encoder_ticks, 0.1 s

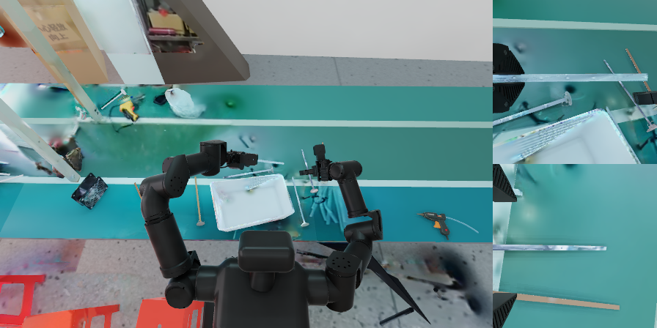R joints -47 -38 27 -77 -74 76 -27, 605 -306 68, 44 6 -90, 14 -99 1, 108. L joints 45 162 28 -97 72 6 -10, 585 36 220, 49 -39 -78, -82 8 -56, 9. Camera -83 43 1318, 51 1 -86, 1 -100 0
1511,1613,2353,1169,1205,2912,1737,108,2564,3893,2368,945,2873,2113,1930,9

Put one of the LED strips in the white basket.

1511,1613,2353,1169,1205,2912,1737,108,2545,3933,2376,887,3001,2217,1973,0
